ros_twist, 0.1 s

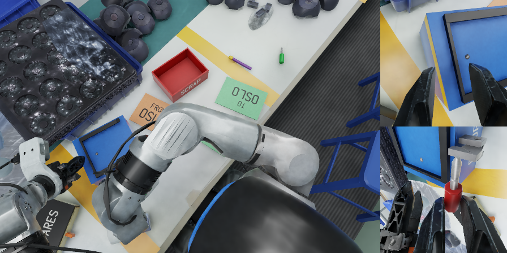R 276 83 144, 62 -3 -78, -72 37 -59, 13. L 374 89 127, 22 -53 -82, -58 -75 32, 30. Camera 102 10 690, 18 -25 -95, -82 -57 0

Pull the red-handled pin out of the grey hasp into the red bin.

right_twist: {linear: {x: -0.023, y: -0.046, z: 0.049}, angular: {x: 0.03, y: 0.13, z: 0.06}}
right_gripper: {position: 0.000}
left_twist: {linear: {x: 0.000, y: 0.000, z: 0.000}, angular: {x: 0.00, y: 0.00, z: 0.00}}
left_gripper: {position: 0.030}
